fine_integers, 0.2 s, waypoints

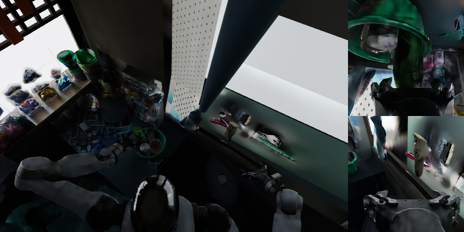R 299 -462 294, 75 31 -58, 38 -92 0, 102. L 511 194 180, 76 -46 -45, 48 87 -7, 84. Camera -83 -44 1375, 53 0 -85, 4 -100 2
29900,-46212,29443,-25945,-5179,-13377,10180,51128,19411,18049,4718,20043,-3894,8410

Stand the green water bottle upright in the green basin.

29900,-46212,29443,-25945,-5179,-13377,10180,48594,20320,19049,4714,20190,-3843,8444
